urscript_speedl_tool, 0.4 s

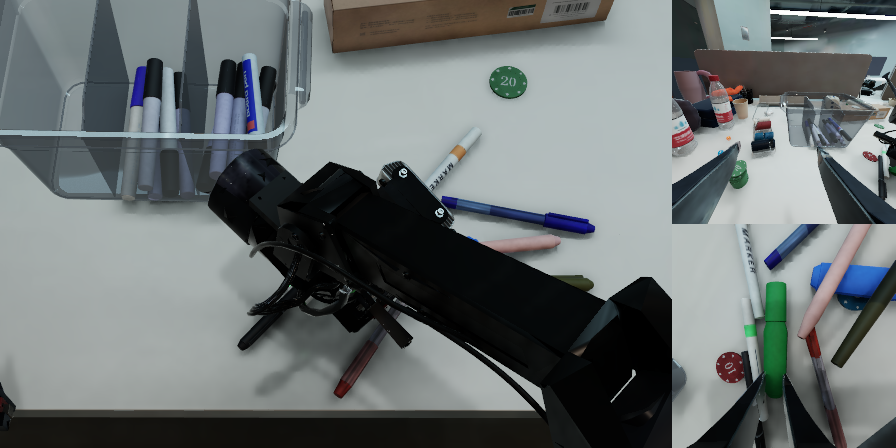R 28 828 353, 18 93 31, 65 13 -75, 22. L -294 669 256, 3 1 100, 100 0 -3, 88. Camera 847, 1 90 44, 100 -2 0

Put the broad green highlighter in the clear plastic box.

speedl(in_tool([0.010, -0.003, -0.040, 0.00, 0.00, -0.01]), a=5) # right
rq_move(222) # right
speedl(in_tool([0.000, 0.000, 0.000, 0.00, 0.00, 0.00]), a=5) # left
rq_move(0) # left
